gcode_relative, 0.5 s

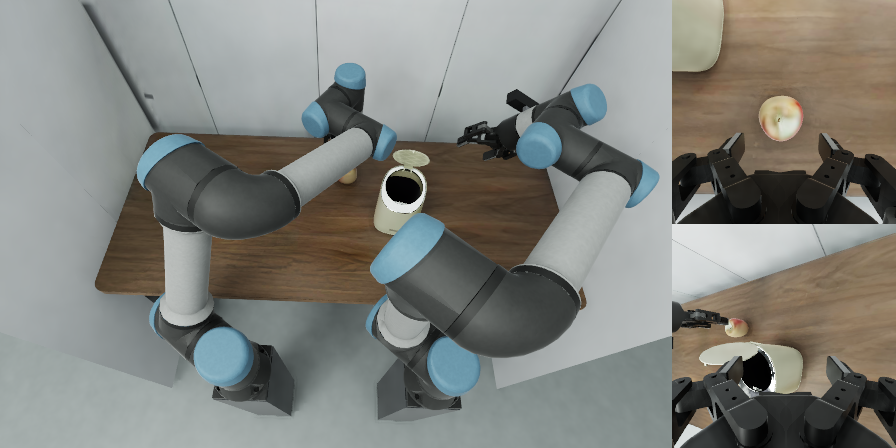R 507 -325 270, 31 45 -84, -4 -87 -48, 85. L 608 -6 114, 0 -1 -100, -1 100 -1, 77. Camera -151 9 1010, 50 1 -87, 4 -100 1

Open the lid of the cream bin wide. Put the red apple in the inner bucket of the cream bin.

T1 G91 G1 X-0.1 Y0.1 Z0.3
T2 G91 G1 X-7.6 Y-1.9 Z-41.6 A0.0 B0.0 C0.0 S76.5
